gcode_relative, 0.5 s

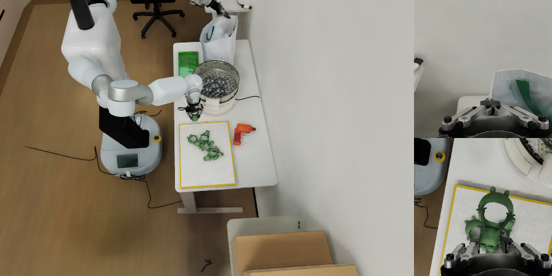R 459 -278 217, 0 2 -100, 99 17 0, 34. L 730 433 301, 73 1 -68, -1 -100 -4, 3. Camera 469 -1011 1415, 4 45 -89, 100 -8 0

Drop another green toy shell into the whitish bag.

T1 G91 G1 X29.1 Y120.3 Z54.5 A15.7 B-0.9 C-6.4 S0.0
T2 G91 G1 X0.0 Y0.0 Z0.0 A0.0 B0.0 C0.0 S0.0
